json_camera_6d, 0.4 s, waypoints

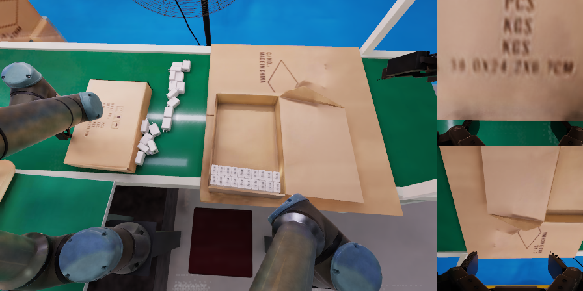R 374 -141 425, 2 -13 99, -100 -5 2, 88. L -563 -72 836, -16 36 92, -3 93 -37, 88. Camera 778, -2 -37 -93
{"right": {"position": [0.374, -0.141, 0.425], "rotation": [-0.044, 0.991, 0.130, -0.999, -0.047, 0.016], "gripper": 0.088}, "left": {"position": [-0.563, -0.072, 0.836], "rotation": [0.987, 0.088, 0.132, -0.033, 0.929, -0.368], "gripper": 0.088}}

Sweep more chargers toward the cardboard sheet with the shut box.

{"right": {"position": [0.374, -0.141, 0.425], "rotation": [-0.044, 0.991, 0.130, -0.999, -0.047, 0.016], "gripper": 0.088}, "left": {"position": [-0.492, -0.068, 0.833], "rotation": [0.988, 0.087, 0.131, -0.033, 0.929, -0.369], "gripper": 0.088}}
